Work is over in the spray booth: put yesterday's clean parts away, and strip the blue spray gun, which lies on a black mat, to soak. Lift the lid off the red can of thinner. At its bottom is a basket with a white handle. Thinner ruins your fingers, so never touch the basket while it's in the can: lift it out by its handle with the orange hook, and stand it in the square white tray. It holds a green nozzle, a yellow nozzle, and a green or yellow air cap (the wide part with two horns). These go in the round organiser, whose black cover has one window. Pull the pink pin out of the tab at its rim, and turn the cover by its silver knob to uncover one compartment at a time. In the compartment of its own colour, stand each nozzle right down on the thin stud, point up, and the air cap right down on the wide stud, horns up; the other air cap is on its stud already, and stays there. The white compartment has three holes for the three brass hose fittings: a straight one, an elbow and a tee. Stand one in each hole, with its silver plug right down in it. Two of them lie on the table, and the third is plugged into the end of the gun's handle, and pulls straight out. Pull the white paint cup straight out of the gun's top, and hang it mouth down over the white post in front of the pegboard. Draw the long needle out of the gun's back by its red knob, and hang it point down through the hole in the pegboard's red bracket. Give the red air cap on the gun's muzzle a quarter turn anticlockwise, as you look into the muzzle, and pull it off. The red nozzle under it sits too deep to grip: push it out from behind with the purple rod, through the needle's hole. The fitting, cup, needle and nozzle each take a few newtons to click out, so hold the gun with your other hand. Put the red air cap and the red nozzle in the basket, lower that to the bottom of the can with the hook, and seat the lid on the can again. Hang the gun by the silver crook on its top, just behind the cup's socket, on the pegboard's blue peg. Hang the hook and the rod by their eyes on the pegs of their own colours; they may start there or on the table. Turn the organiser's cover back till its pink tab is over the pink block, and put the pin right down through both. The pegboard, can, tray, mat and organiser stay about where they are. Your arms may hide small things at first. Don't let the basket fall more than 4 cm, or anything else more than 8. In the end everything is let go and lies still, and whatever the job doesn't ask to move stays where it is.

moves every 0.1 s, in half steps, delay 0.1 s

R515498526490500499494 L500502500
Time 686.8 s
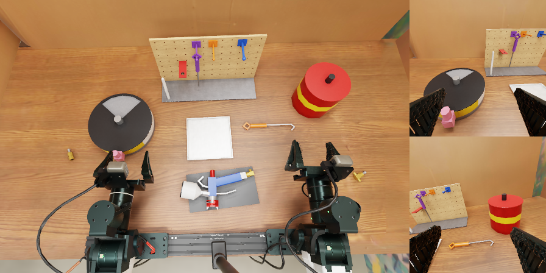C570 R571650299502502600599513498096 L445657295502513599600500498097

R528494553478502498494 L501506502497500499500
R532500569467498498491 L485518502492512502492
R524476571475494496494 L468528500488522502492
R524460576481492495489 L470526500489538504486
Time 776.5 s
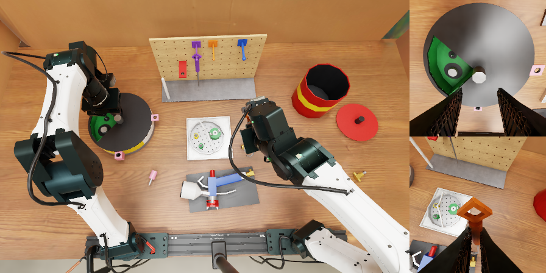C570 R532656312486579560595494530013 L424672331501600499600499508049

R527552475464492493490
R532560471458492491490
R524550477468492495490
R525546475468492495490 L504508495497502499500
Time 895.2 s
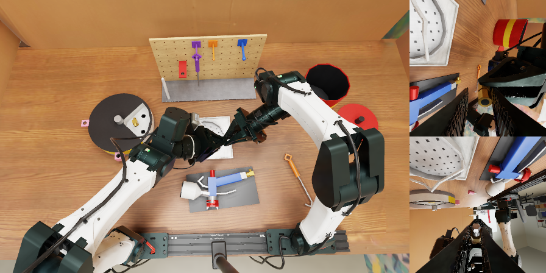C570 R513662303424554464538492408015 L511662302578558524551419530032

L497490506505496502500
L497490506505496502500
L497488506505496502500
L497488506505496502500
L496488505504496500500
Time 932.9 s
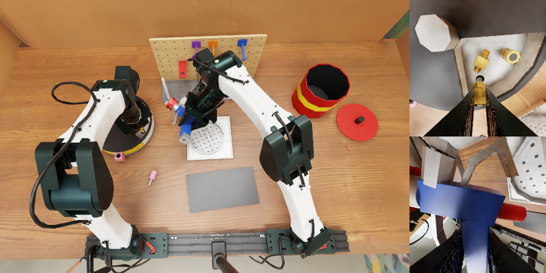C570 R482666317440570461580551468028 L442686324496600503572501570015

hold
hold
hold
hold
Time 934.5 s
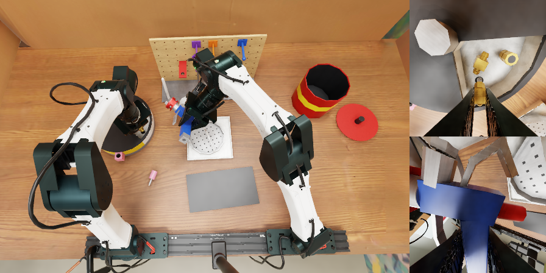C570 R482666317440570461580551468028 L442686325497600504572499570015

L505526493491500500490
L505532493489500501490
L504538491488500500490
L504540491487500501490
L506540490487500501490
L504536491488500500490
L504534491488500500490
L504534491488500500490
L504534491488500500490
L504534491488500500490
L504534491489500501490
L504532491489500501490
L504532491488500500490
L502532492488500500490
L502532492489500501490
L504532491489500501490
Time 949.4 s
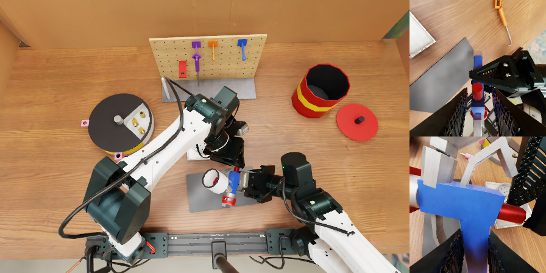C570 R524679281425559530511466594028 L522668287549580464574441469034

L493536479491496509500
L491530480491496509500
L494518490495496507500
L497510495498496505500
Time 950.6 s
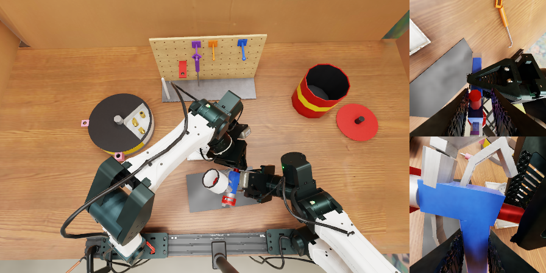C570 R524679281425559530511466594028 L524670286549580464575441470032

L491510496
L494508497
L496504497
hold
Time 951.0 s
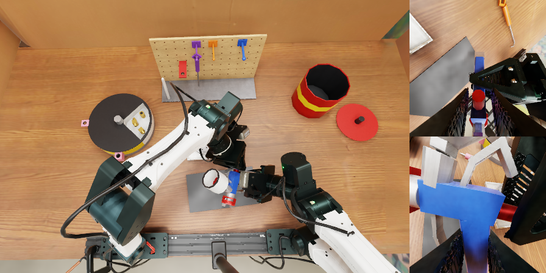C570 R524679281425559530511466594028 L523671286548580464576442470032

hold
hold
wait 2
L500498500500500500468
L500500500500500500468
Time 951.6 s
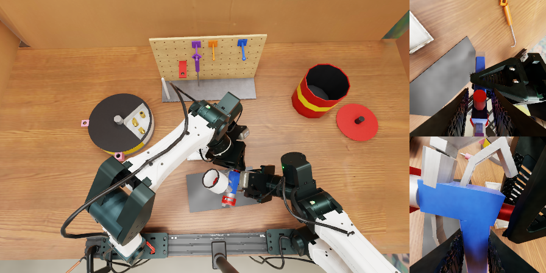C570 R524679281425559530511466594028 L523671286547580464576442471023

L500500500500500500487
L500500500500500500486
L500498500500500500486
L502490508501498497490
L503482517504496495490
L506480527504498495490
L509480532
L516478544504498495490
L518480552506498494490
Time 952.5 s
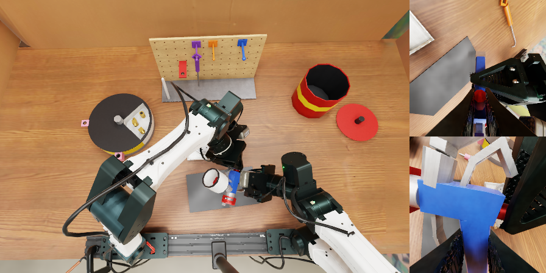C570 R524679281425559531512466593028 L523671286546581463577443471014

R499502498 L519476563508498493490
R497502495 L519474572507498492490
R497502495 L519474574507498492490
R497502495 L518478565505498493490
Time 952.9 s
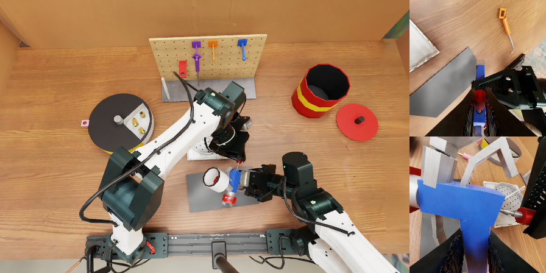C570 R524679282426559532512466593028 L525670293546581464577444471014

R498502497 L518478565505500493490
L516480562505500493490
L515482551504500491490
L511482544504500491490
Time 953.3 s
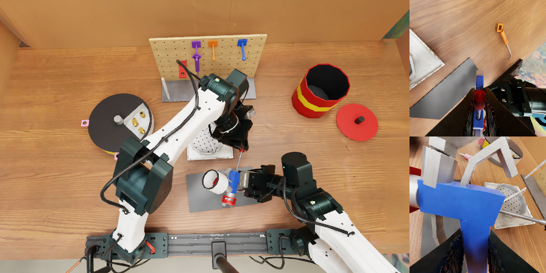C570 R524679281425559531511465593028 L527669301546582465577444471014

L509484541504500491490
L509486541504500491490
L507486537502500492490
L506488531502500492490
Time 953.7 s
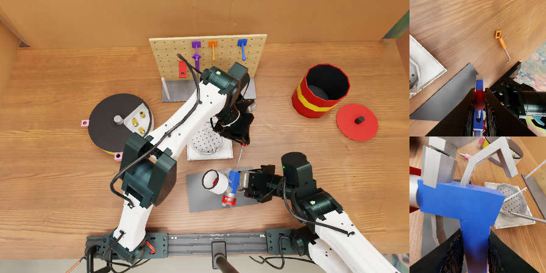C570 R524679281425559531511466593028 L529668305546582465577444470014

L506492522502500495490
L502498512
L502502508498500497490
L501502506
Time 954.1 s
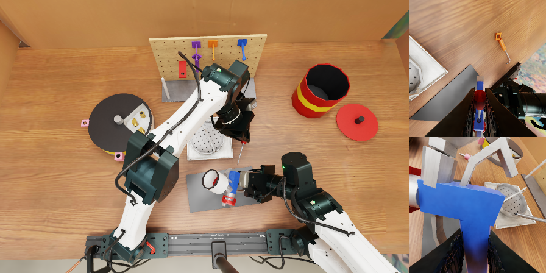C570 R524679281425559531511466593028 L529668306546582465577444470014

L501502506
L502502508
L502500508
L501500506
L502500508
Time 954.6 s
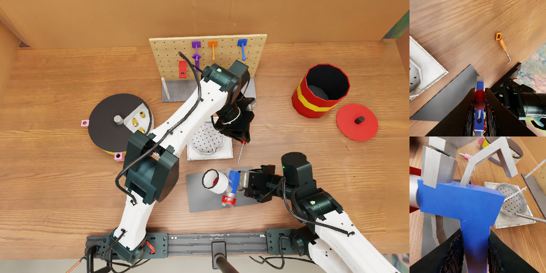C570 R524679281425559531512466593028 L529668306546582465577444470014

L502498508
L502494508
L502490508
L501490506
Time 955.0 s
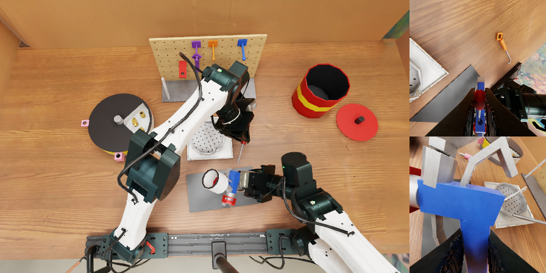C570 R524679281426559531512466593028 L529669307546581464577443471014

L501494502
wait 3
L498494497
L493488492502500499490
L482480508512496498490
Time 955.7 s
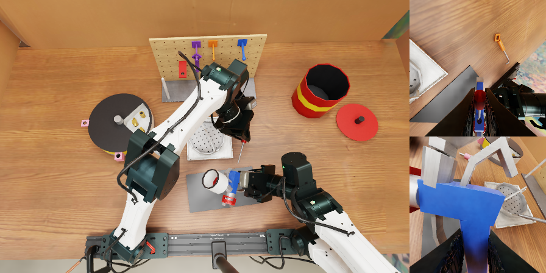C570 R524679281426559531512466593028 L529668307547580464576442471014

L469472522526492497490
L452458536538488499490
L442444544547484501490
L438442549550482504490
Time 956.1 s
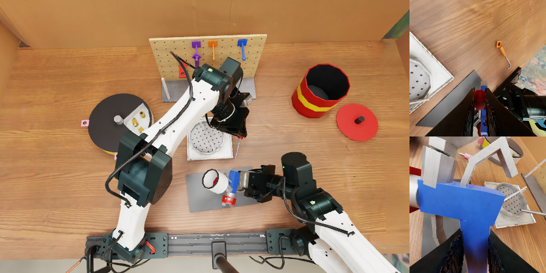C570 R524679281426559531512466593028 L526667312551582475575443467014

L435450548550482507490
L437462542543482508490
L441470538539482508490
L440468540541482507490
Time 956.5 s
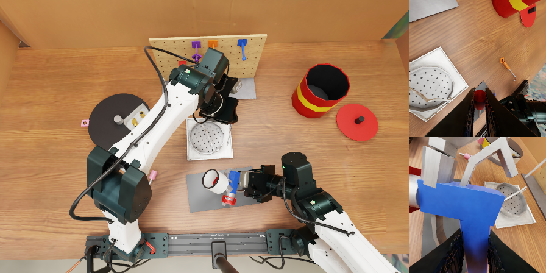C570 R524679281426559531512466593028 L519659321554584500577451460014

L437464542545482507490
L432458547548480508490
L430456546548480508490
L432456547548480508490
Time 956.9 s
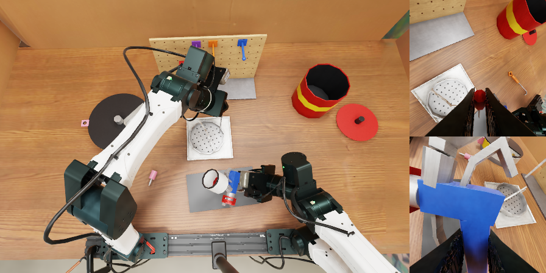C570 R524679281426559531512466593028 L512655330554581524580459456014

L431458545548480508490
L431460545548478508490
L429460545548478508490
L428460543548478508490
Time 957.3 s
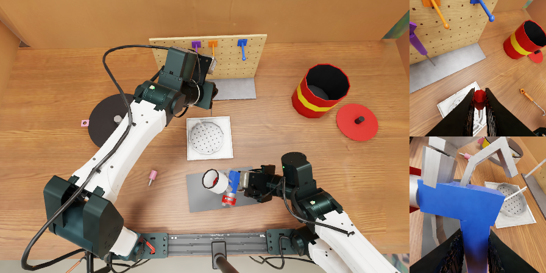C570 R524679281426559531512466593028 L504648339552570549583470454014

L429460542546478509490
L435462536543478508490
L440464531538480506490
L437464531538480506490
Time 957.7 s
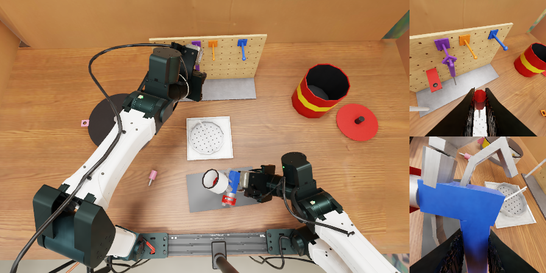C570 R524679281426559531512466593028 L496642349547555569587481455014

L434462534541478504490
L436476538540478505490
L440492536532478507490
L451506527520482507490
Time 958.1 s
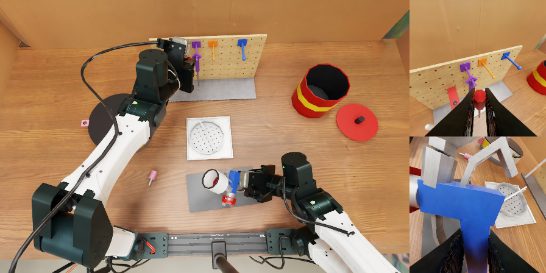C570 R524679281426559531512466593028 L488636357542536583590491458014

L457512522516484507490
L463520521513484507490
L464520518512484505490
L467518514509486504490
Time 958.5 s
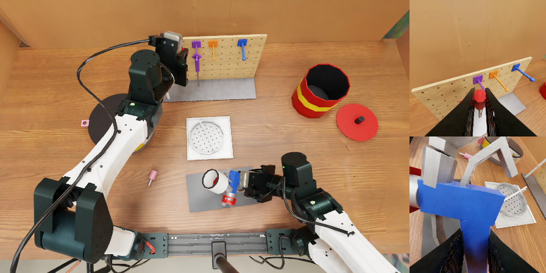C570 R524679281426559531512466593028 L484632362538525589592497462014

L469520510506486503490
L474520507504488503490
L479524507502490503490
L481524511499490503490
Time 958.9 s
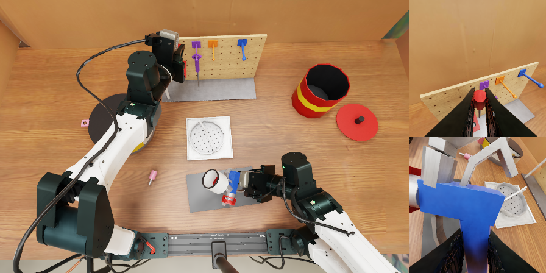C570 R524679281426559531512466593028 L482631364535519592593499464014

L482524512499490503490
L482518512499490503490
L484508509501490502490
L485500506503490501490
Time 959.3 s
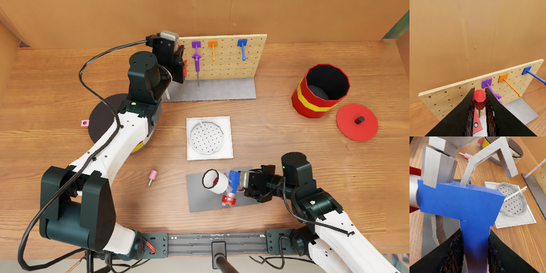C570 R524679281426559531512466593028 L481634366535520592594500465014

L486496503503490501490
L486496503503492501490
L486496503503492501490
L489496504503492501490
L489496504503492501490
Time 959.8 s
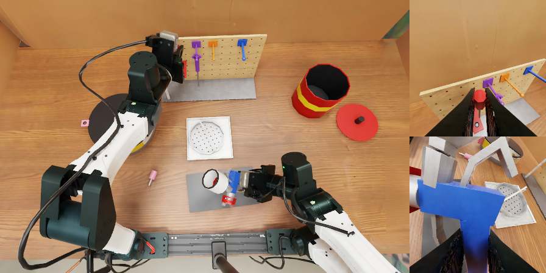C570 R524679281426559531512466593028 L480634366533520592594500466014

L492498502503494501490
L496500500
L499504498
L501506497
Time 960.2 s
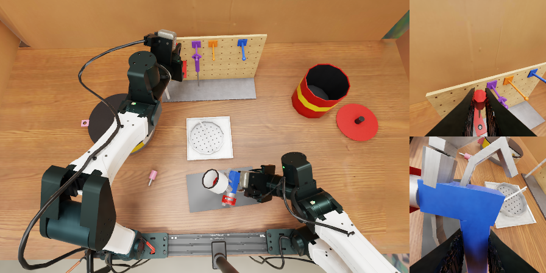C570 R524679281426559531512466593028 L479633367530518593595501469014

L501506497
L503506496
L503506496
L501506497
L501506497
L501504497
L502504499
